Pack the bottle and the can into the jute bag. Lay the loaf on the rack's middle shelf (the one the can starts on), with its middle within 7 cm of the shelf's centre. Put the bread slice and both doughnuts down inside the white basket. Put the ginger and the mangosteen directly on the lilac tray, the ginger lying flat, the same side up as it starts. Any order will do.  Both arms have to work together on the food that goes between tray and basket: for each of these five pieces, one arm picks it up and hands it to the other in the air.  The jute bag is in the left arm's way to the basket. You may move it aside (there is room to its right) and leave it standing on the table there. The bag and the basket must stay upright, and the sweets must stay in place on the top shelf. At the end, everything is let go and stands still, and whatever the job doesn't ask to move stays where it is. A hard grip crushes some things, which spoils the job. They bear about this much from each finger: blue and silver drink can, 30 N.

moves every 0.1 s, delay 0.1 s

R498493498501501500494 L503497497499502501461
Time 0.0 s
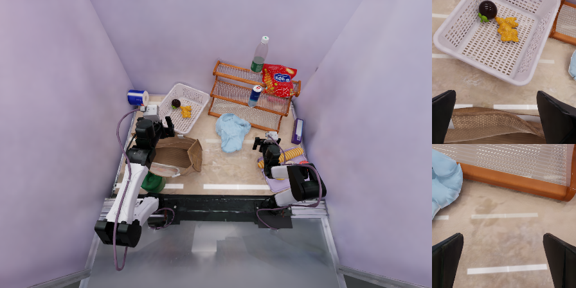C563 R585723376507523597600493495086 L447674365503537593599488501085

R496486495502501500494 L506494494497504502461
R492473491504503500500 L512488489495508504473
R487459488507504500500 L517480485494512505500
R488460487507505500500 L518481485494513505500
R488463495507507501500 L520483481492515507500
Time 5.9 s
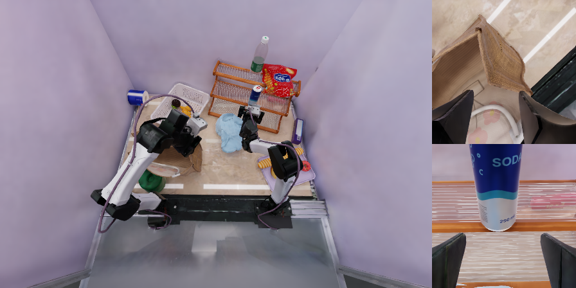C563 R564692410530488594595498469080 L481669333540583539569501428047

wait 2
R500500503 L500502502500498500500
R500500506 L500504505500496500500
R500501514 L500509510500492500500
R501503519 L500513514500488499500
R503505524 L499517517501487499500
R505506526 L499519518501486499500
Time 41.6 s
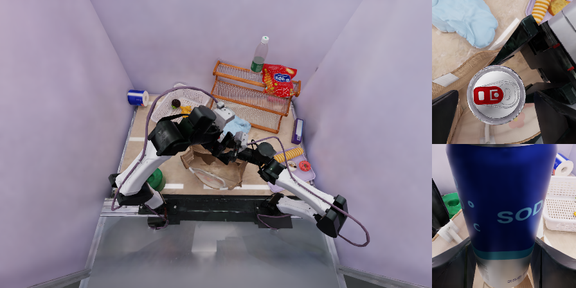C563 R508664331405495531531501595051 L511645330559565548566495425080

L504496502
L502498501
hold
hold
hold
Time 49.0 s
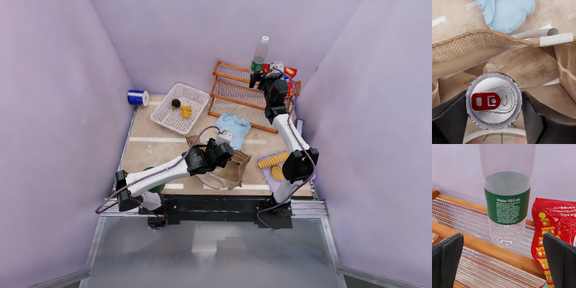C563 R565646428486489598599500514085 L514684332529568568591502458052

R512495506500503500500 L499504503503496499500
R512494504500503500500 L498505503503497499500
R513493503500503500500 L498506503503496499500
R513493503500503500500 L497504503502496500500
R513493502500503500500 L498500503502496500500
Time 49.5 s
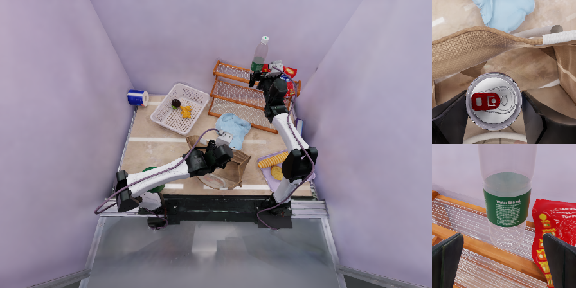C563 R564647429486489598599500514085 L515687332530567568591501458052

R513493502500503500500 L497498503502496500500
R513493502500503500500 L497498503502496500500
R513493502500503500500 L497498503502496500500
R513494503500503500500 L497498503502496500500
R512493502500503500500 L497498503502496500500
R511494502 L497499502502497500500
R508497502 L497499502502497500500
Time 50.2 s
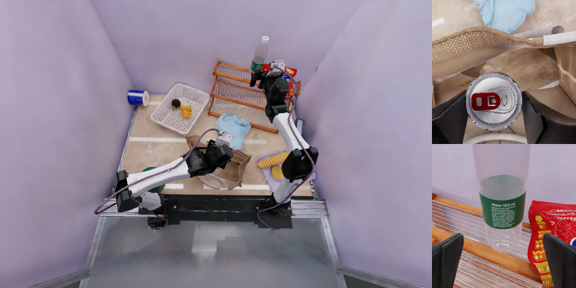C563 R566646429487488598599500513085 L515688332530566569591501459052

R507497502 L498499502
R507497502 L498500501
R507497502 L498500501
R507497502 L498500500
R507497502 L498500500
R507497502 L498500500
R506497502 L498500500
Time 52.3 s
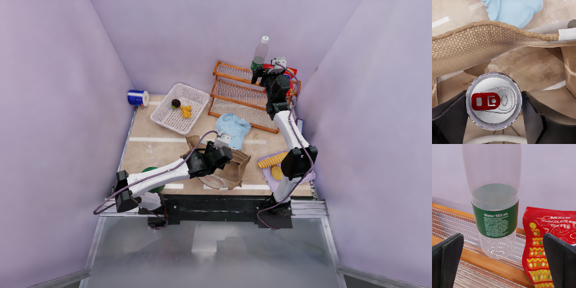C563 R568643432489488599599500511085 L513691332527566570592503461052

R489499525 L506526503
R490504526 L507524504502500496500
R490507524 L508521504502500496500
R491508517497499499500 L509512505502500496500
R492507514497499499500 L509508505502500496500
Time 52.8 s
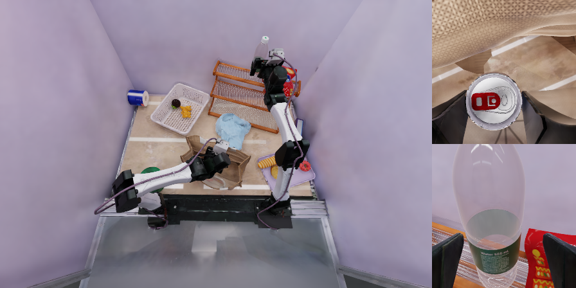C563 R566641443490486599600500510085 L512704331526568569592505461052

R492505511 L509507505502500496500
R493502511 L506511504
R493504508 L505510503
R493506506 L505508504
R493506505 L505508504
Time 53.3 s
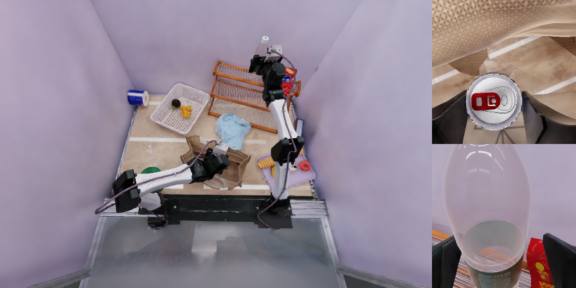C563 R566641448491487599600500510085 L512707332527566570592503461052

R493504505 L505510503
R494503504 L504509503
R494504502 L504508503
R494505500 L504508504
R494503499 L504508503
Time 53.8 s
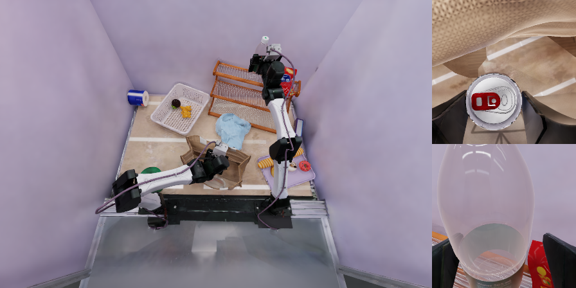C563 R565642450491488599600500510085 L513709332528565570592502461052

R494502499 L504506503
R494502499 L504505503
R494502499 L503505503
R494502499 L503505503
R494502499 L503506503
R494502499 L503506503
R494502499 L503505503
R494502499 L503506503
R494502499 L502506503
R495502499 L502506503
R495502499 L502506503
R495502499 L502506503
R496502499 L503506503
R496502499 L502505502
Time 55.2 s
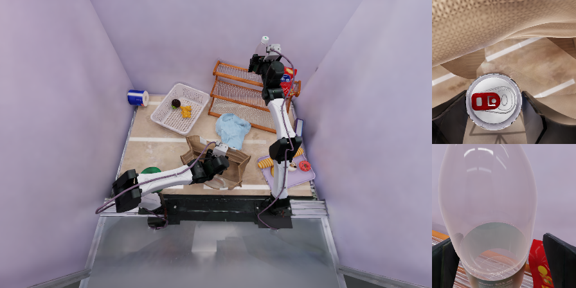C563 R565642450490488599600500510085 L513710332529565570592501461052

R497502500 L502504501
R498501499 L501502501
R498500499 L501501501
R498500499 L501501501
R498500499 L501502501
R498500499 L501502502
R498500499 L501502502
R498500499 L501502501
L501502501
R498500499 L501502501
R495500499 L500502501500500501514
R493498498 L500502501500500501513
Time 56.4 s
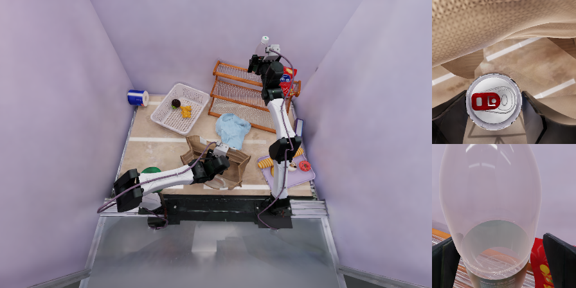C563 R565643450490489599599500510085 L514710332529565570592501461052

R494497498501500500465 L500502501500500501510
R497497499501500500465 L500502501
R501497499501501500475 L500502501
R503497500501501500492 L501502501
R503497500501501501492 L501502501
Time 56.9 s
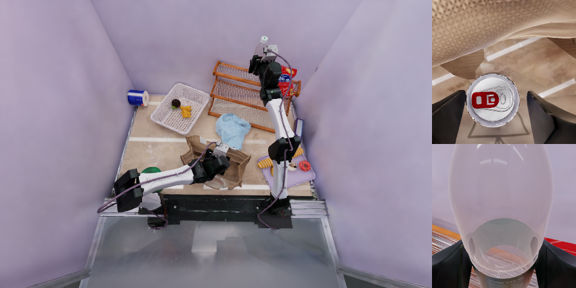C563 R562644450489489599599500511058 L514710332528565570592502461064

R503497500501501501492
R503497500 L501496501
R503497500 L502492501
R503497500 L502487501
R502497500 L502482501
R502497500 L502475502
R502497500 L500471501
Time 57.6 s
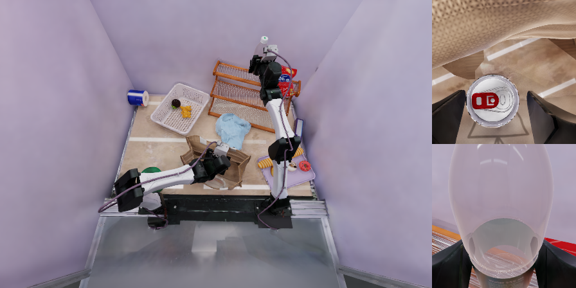C563 R562644450489489599599500511058 L514709333528565570592502461064

R501494498 L498468500
R501492497 L496466499
R502478490502500500490 L495459498
R502464483504500501490 L494453497
R500462480503500501490 L492448496
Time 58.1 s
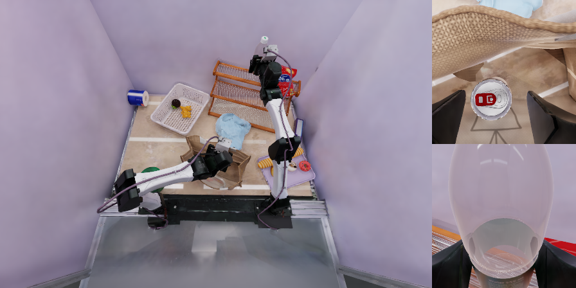C563 R562644450490490599599500510058 L516699333529565571592501461064

R498460479503500501490 L490448496
R497460480504500501490 L489463495
R490458477504499501490 L488464495498500503500
R483462475503499501490 L488465494498500504500
R486469477 L490470495498500504500
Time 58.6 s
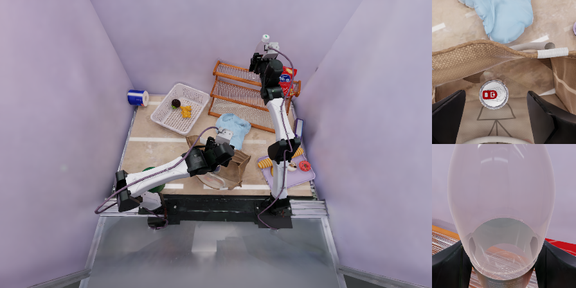C563 R561640447490491599600500510058 L515681334530563571592500462064

R484469469 L491467494499502503500
R484465459504500500490 L489469491499504504500
R490464462505501500490 L490476492498504504500
R488457457509500501490 L490475489500509502500
R488457456510501502490 L489478485501513501500
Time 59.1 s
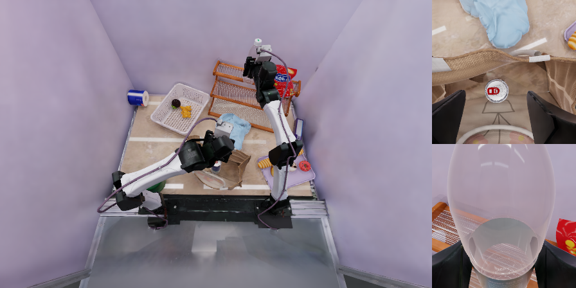C563 R553640438488497599599499511058 L514668333531562572592499461064

R491470459507501502490 L490479483501515501500
R489471456507499502490 L489471481502517497500
R489470454508496502490 L488467479503519496500
R491474453507495502490 L490468479503520495500
R491473451508492502490 L491468479503521495500
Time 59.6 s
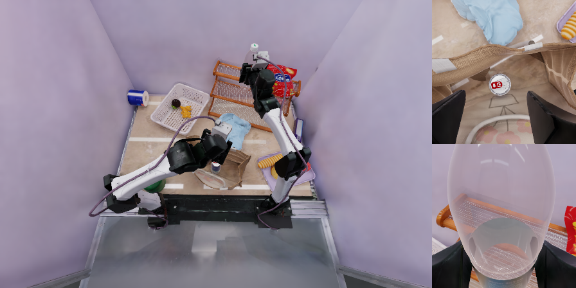C563 R547638425487496599599499513058 L512663330539561569587500451064

R490473450508489503490 L493469480503522495500
R489477449507486503490 L493469481504521495500
R490477461507488502490 L494474486503517495500
R488479461507486503490 L494472486504517494500
R485483459506484503490 L493470485504517494500
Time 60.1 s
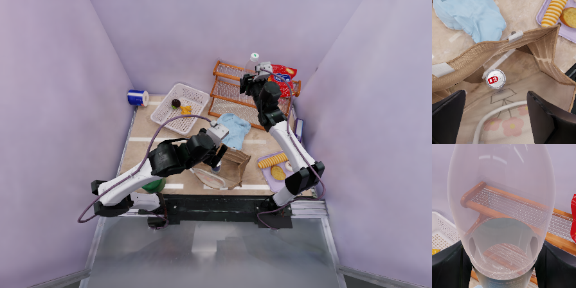C563 R544636407476494597597499524058 L509655324556556561574499433064

R483490452504481502490 L493466484504519493500
R485486460504484503490 L494468485504516493500
R484482458505483503490 L492469483504517494500
R484485456504483504490 L491470481504518495500
R482493451503481503490 L489468480504520494500
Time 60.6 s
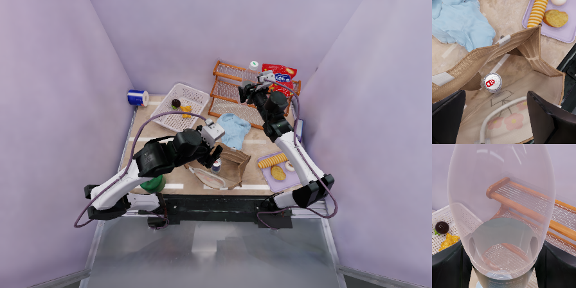C563 R541635394461492592592499539058 L507647322567551554563499423064

R484492460502484503490 L490472482503517495500
R484489459503483503490 L492474481503517495500
R484491458502483503490 L496474481503517495500
R483498451501481502490 L497474482503517495500
R485496459501484502490 L497479485503515496500
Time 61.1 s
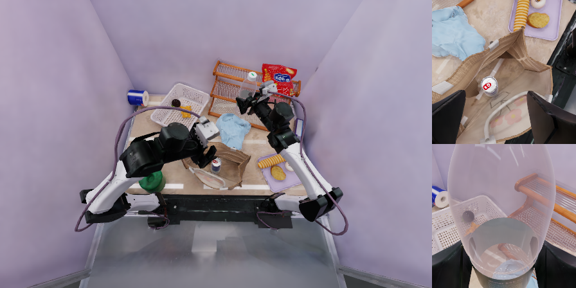C563 R537635381448491585585499552058 L506640319576546546552499415064

R486495458501484502490 L505485488502513497500
R485498457500483501490 L511491492501511499500
R483504452499481500490 L516491495501510499500
R486503461498484500490 L513491496501508498500
R486503459498484500490 L510491494501507498500
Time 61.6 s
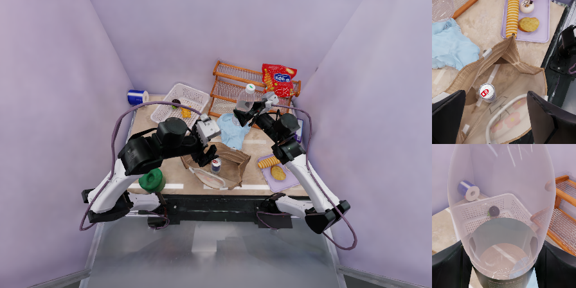C563 R532635364432488573573499568058 L508636318581544539544500410064

R486505458498483500490 L509489494501506497500
R484510452497481500490 L510488495501506497500
R487507461497485500490 L509489495501506497500
R488505460497485500490 L506490493501506497500
R487506458497484500490 L503489491501506496500
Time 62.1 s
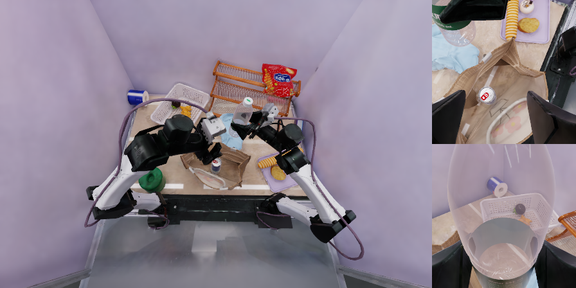C563 R528635349421487560560499580058 L511636320581545539543499410064

R486510452496482499490 L502488491502506496500
R488509461497485499490 L502488491502506496500
R489508461497485499490 L502488491502505496500
R488512461497485499490 L502488491502505496500
R487515459496484498490 L502488491502505496500
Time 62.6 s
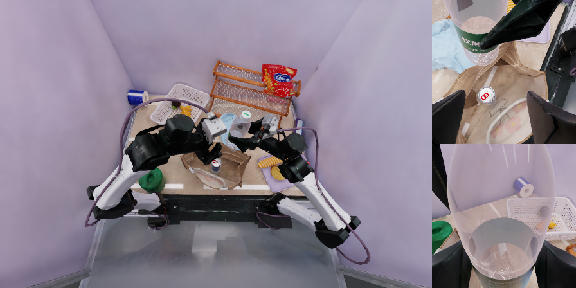C563 R524636335412487546546499589058 L511636320581545538543499410064

R488523464496486498490 L501488492502505496500
R489528471497488499490 L501488492502505496500
R490538483497492499490 L501488492502505496500
R491536492498495500490 L501488493502504496500
R494524497500497501490 L501488493502504496500
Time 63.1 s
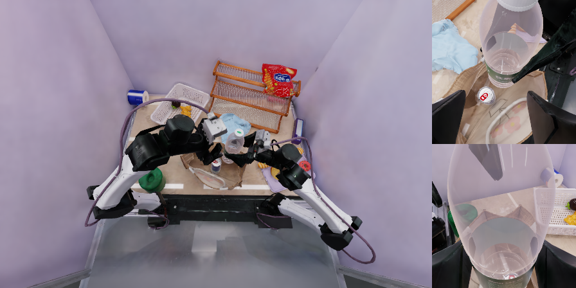C563 R520648323406491533533501594058 L511636319581545538542499409064

R495514498501498503490 L501488493502504496500
R496507497503498504490 L501488493502504496500
R497505497503498504490 L501488493502504496500
R497504498502499503490 L500489494501504496500
R497502498502499503490 L500490495501503497500
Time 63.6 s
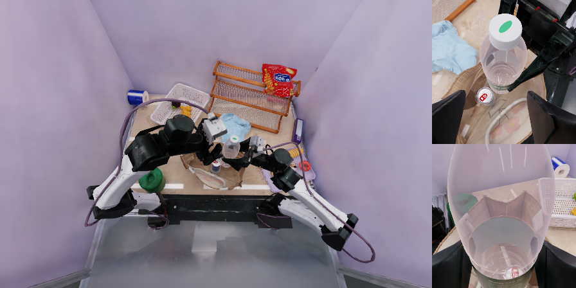C563 R519658323406492532532502595058 L512636319582544537541499409064

R498500498501499503490 L500490495501503497500
R498502499501499503490 L500491495502503497500
R499502499 L500494496501502498500
R498503499 L500495496501502498500
R499501499 L500495496501502498500
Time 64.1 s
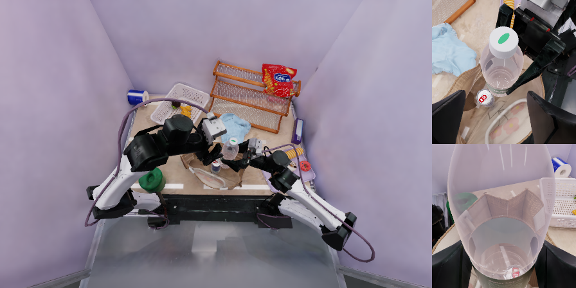C563 R518661323405491531531501595058 L512635318582543537541499409064

R499498499 L500495497501502498500
R499496499 L500495497501502498500
R499496499 L500495497501502498500
R499496499 L500495497501502498500
R499497499 L500495497501502498500
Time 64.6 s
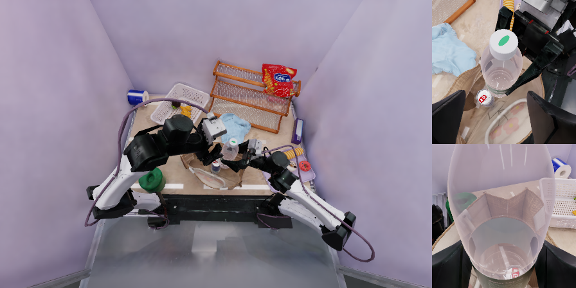C563 R518662323405490531531501595058 L512635318583543536541499409064

R499497499 L500495497
R499497499 L499496497
R499497499 L499496498
R499498499 L499497498
L500498499
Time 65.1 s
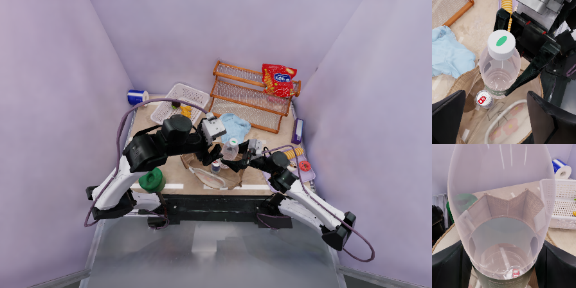C563 R518661323405490531531501595058 L512634318583542536539499408064

hold
L499498499
hold
L500498499
hold
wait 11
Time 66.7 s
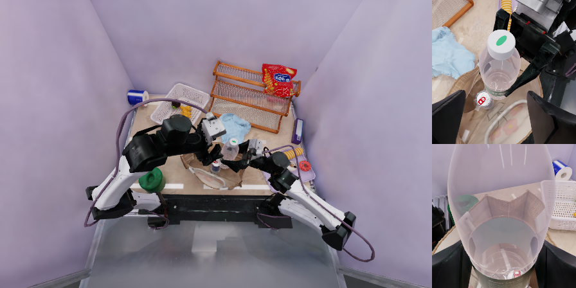C563 R518661323405489531531501595058 L512633318584542535539499408064

hold
L502499500500500501500
L505499500500500502500
L513499502501500504500
L519506506500499508500
L523513511499498510500
L520518514498497511500
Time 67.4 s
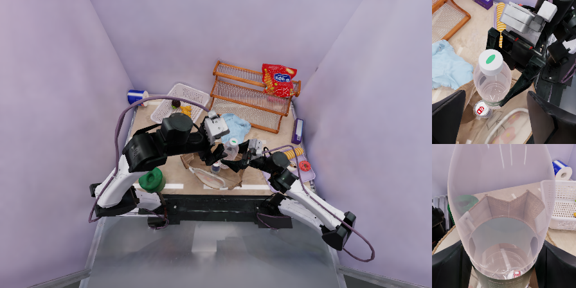C563 R518661323405489531531501595058 L515627316587537534536501407064

L514519513498496510500
L509517511498496508500
L507515508498497507500
L506514508498497506500
L507514508498497506500
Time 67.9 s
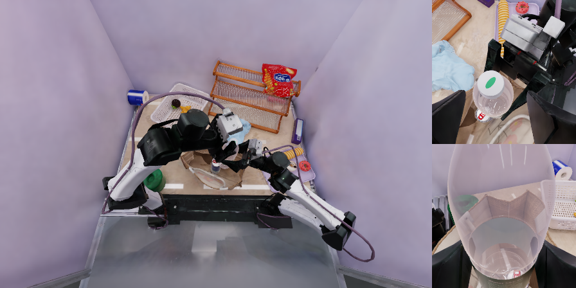C563 R518661323405489531531501595058 L523629319585541534536503407064

L506515508498497506500
L507515508498497506500
L507515508498497506500
L505514507498497506500
L502514506498497506500
